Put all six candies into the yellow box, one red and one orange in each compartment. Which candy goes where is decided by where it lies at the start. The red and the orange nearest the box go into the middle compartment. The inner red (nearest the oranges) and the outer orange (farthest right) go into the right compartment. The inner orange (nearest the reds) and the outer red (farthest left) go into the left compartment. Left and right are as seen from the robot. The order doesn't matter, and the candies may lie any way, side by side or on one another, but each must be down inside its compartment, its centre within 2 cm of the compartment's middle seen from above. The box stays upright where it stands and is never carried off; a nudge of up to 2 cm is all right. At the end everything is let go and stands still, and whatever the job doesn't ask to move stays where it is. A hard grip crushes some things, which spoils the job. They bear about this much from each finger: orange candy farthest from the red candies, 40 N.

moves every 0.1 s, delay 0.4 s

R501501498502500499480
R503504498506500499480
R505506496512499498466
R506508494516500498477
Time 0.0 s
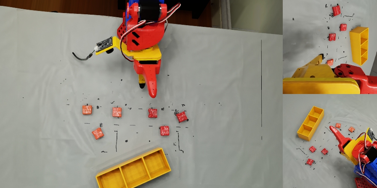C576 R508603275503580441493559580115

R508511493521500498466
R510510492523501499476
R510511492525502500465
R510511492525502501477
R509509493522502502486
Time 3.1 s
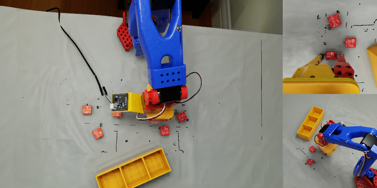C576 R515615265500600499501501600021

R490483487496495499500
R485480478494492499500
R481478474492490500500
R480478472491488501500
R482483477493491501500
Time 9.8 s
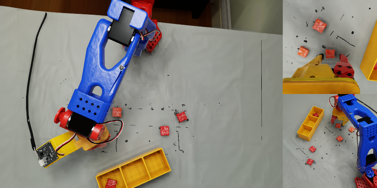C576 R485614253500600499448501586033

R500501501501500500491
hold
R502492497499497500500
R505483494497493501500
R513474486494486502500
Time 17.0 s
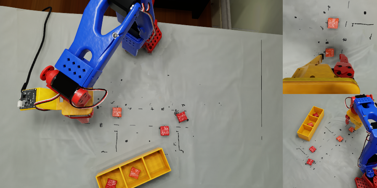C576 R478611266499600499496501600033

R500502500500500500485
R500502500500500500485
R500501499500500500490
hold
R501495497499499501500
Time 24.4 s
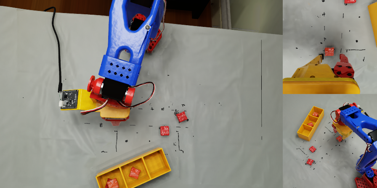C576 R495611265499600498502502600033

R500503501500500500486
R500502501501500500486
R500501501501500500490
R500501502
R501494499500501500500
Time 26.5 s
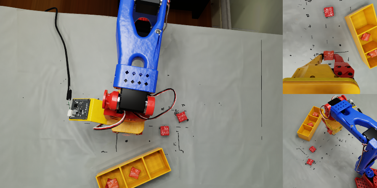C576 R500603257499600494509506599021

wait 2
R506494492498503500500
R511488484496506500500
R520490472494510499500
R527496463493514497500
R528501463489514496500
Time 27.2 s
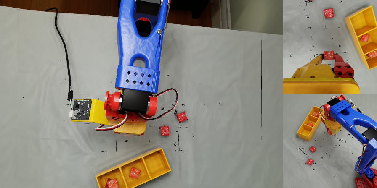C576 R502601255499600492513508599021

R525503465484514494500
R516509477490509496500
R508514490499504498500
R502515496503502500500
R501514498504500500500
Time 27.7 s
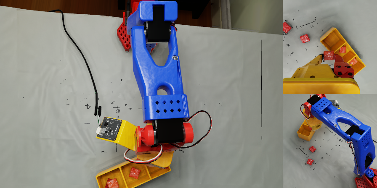C576 R514600239503597475537522590021

R501511499503499501500
R500508499502500500500
R500504499
hold
hold
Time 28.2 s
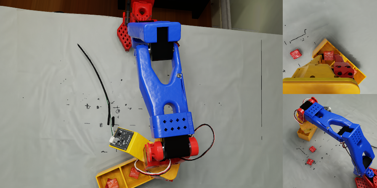C576 R515606237503598480540518590021

hold
R500498499499499500504
R500495499498498500500
R501487501498497500500
R501481504498496500500
R505475515502489502510
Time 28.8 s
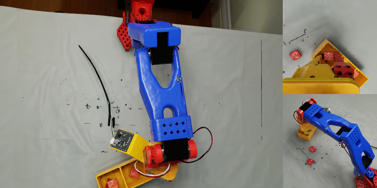C576 R515607237502598481540517590023

R508474526507482503509
R511487533511477504506
R512502535513475504500
R510514529511479503500
R507518521506484502500
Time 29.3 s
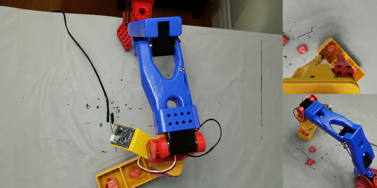C576 R517599243503599485527514595032

R503522511504491501500
R501522505503497501500
R499516502
R499511503
R500506501
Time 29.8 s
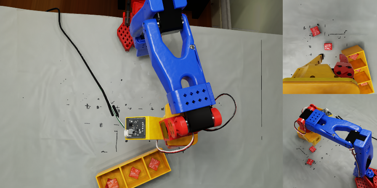C576 R522605255500600500497500600033

R500503501
hold
hold
hold
hold
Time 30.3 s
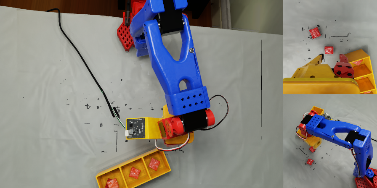C576 R522608255500600500497500600033

R500505501
R500508501
R500512503
R500513503500498500500
R500511503
R500508503
R500506502
R499504502
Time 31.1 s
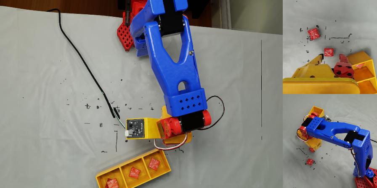C576 R522613255500600499496501600033

R500502500501500500486
R500501501501500500486
R500501501501500500490
hold
R500492500499500500500
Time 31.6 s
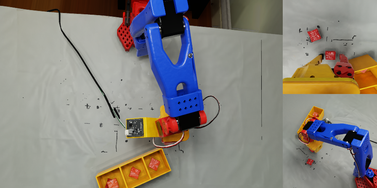C576 R522615256500600499495501600029

R501482498
R499473497498501499500
R497468495496502499500
R497474496498502499500
R497479496
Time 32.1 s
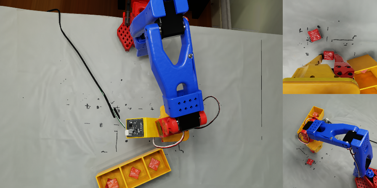C576 R521613257499600503495497600021

R498488497
R498494497
R498496498
R497497498
R497497498
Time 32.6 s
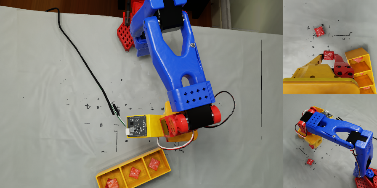C576 R522604256499600502495498600021

R498497499
R499498499
hold
hold
hold
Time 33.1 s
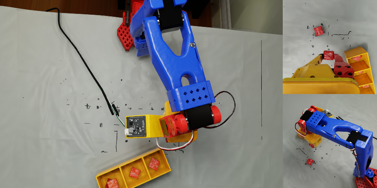C576 R521603256500600501496499600021

hold
R489498491498508500500
R478495483497515499500
R467497470491520498500
R462501460486521498500
R471502460482517499500
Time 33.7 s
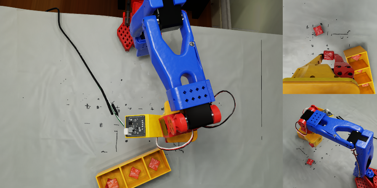C576 R520602254500600498499502600021

R483502464480511499500
R493505476487505500500
R497508486494503500500
R500511493499501500500
R500514497503501500500
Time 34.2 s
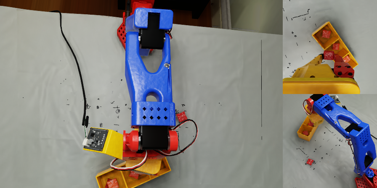C576 R505600235499595470527529592021

R500513500504501500500
R500510501504501500500
R500506501
R500503501
R500502501
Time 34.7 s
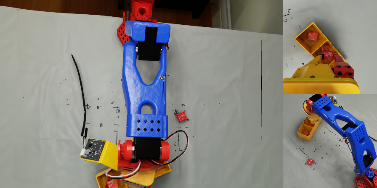C576 R505605233499595470528529592021

R500502501
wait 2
R502499500499499500504
R503496499498497501500
R504490501498496501500
R505482503497497500500
R514478514503493501500
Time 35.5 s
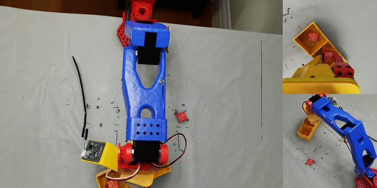C576 R505606233499596471528528592022

R523479525510487501500
R534493533510480502509
R539506538510476502510
R541516543512472503507
R540519542510470503500
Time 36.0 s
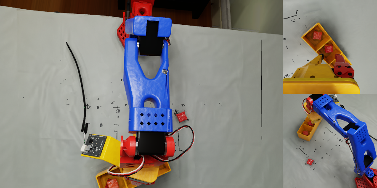C576 R510598240501598478518521596026

R534519537509473503500
R528518532508476503500
R518514520505484502500
R509511511504491502500
R504507505502496501500
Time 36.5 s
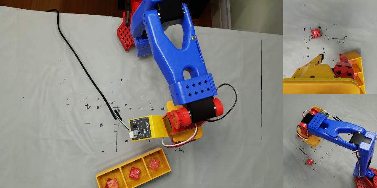C576 R527605258501600496478504597033

R502503503
R502502502
R502501502
R502501501
R502501502
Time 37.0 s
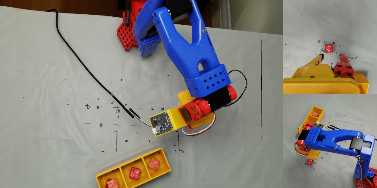C576 R531609263500600500465500594033

R501501501
hold
hold
hold
R501507501
R501514502
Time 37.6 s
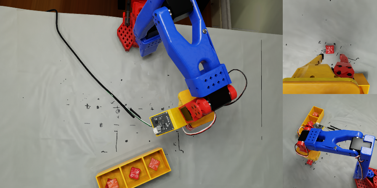C576 R531609263500600500464500593033

R501515503501499500500
R501513503501498500500
R500508502500499500496
R500505501
R500502500500500500486
R500501500500500500488
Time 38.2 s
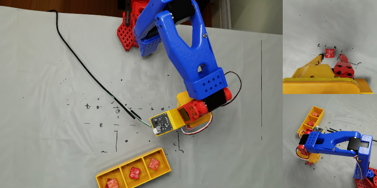C576 R532614263500600499462501593033

R500501501501500500492
hold
R498494498500503500500
R497487495499505499500
R492480490497511499500
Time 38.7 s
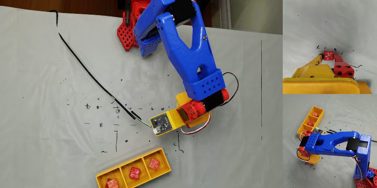C576 R532615263501600499462502592020

R488477485496514498500
R484477481496518498500
R482480482497519499500
R485484485498515499500
R488487488498512499500
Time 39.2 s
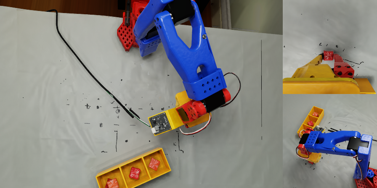C576 R529610261500600500472500596020

R493492492498507499500
R496497496499504500500
R498498498
R498498498
R498497498
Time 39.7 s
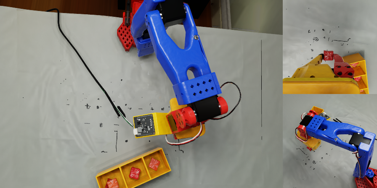C576 R524603256501600496488504599020

R497498499
R498499499
hold
hold
hold
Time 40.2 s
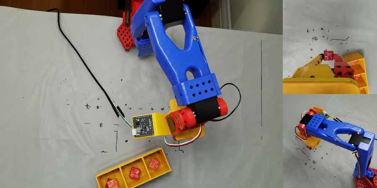C576 R524603256501600496489504599020

R491496489498510499500
R484491478496520498500
R479495466491527497500
R479499458487530495500
R487501465487523495500
R496500475487515496500
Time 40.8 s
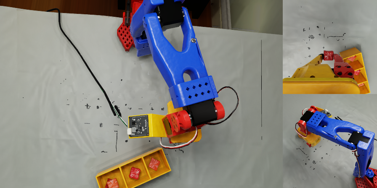C576 R521601251502600493505507600020

R501505489494507498500
R500509498502501500500
R500513501505500501500
R500515500505500501500
R500512500504500501500
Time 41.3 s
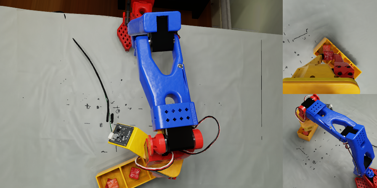C576 R515601237503597474540523589020

R500508500
R500503500
R500502500
hold
hold
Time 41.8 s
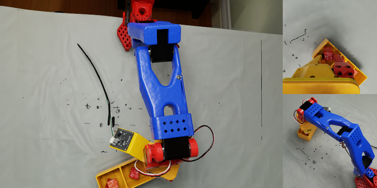C576 R515606237503598480540517590020

R500498499499500500504
R500495498497500500500
R500493498497500500500
R500493500
R500489501498498500500
R500487503499496501500
R499486513496490502500
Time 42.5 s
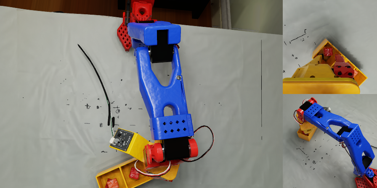C576 R515606237503598479540518590023

R498488522492485503500
R497491530489481504526
R496495535488479506526
R496497536487479507518
R496499535487480507505
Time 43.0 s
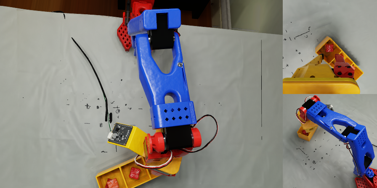C576 R515600243504596472527526593028

R497500526490485506500
R498500517493490504500
R500500508496495502500
R500500502499498501500
hold
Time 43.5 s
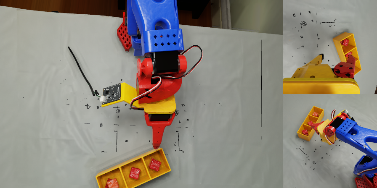C576 R513599259505589455494545589049

hold
hold
hold
hold
hold
hold
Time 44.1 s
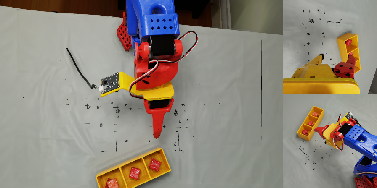C576 R513599260506589454491546588049

hold
hold
hold
hold
hold
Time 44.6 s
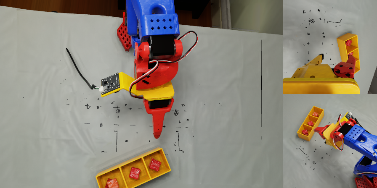C576 R513599260506589454491547588049

done
